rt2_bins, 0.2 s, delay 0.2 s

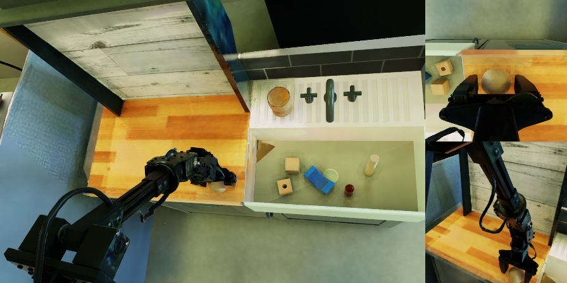R 276 -12 120, 1 -1 -100, -5 100 -1, 51. Camera 162 -243 792, 27 34 -90, 14 -94 -31

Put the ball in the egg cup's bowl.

0 128 128 128 127 128 129 255
